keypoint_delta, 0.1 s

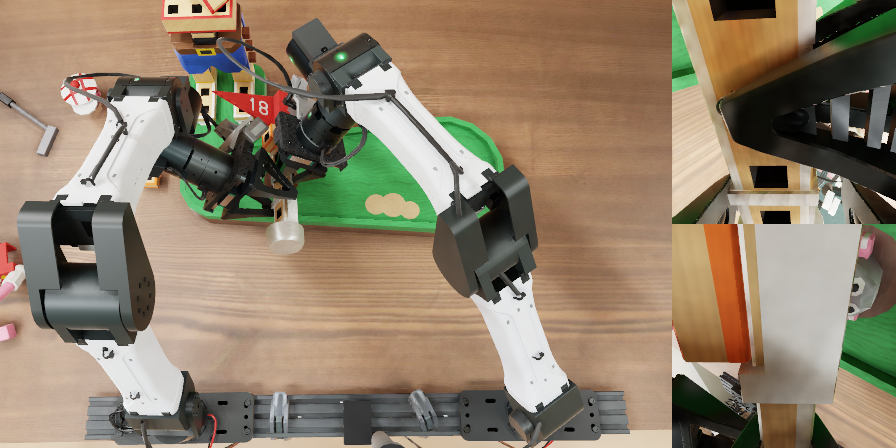R -84 783 304, -55 77 -32, 83 56 -5, 16. L -85 763 260, 81 54 -25, 58 -79 18, 52. Camera 907, -1 96 28, 100 1 0

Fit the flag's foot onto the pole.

R502500499511507500485489501 L484499504496505494499496494
